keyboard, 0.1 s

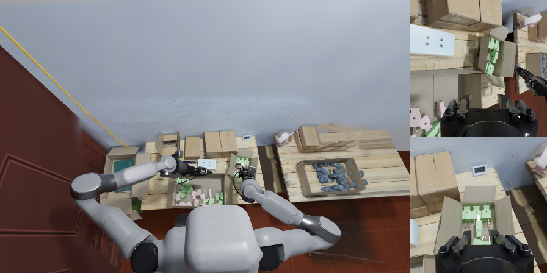R 233 1212 367, 10 82 57, 99 0 -17, 30. L 6 1164 327, 71 70 4, 70 -71 -1, 48. Camera 1369, -1 90 44, 100 1 0

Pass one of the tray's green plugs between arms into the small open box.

esc
